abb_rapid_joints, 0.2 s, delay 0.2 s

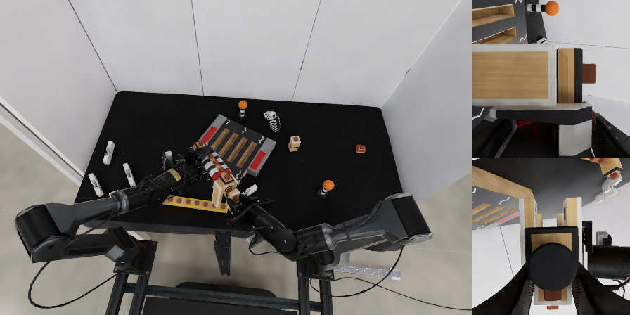R joints 99 66 -32 -79 51 -56, 118 -28 188, 66 61 -44, -55 79 27, 31. L joints -47 68 -26 -14 -22 -80, 265 69 184, 72 -62 -30, 26 -15 95, 61. Camera -158 -24 922, 50 0 -87, 3 -100 2
T_ROB_R: MoveAbsJ [99.2,65.8,-32.1,-79.0,51.2,-56.0], vmax, fine, tool0;
T_ROB_R: g_MoveTo 30.8;
T_ROB_L: MoveAbsJ [-46.6,68.3,-26.1,-14.5,-22.2,-79.5], vmax, fine, tool0;
T_ROB_L: g_MoveTo 60.7;

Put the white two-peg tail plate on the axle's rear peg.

T_ROB_R: MoveAbsJ [98.8,66.2,-32.1,-79.9,51.2,-55.2], vmax, fine, tool0;
T_ROB_R: g_MoveTo 0.0;
T_ROB_L: g_MoveTo 20.1;
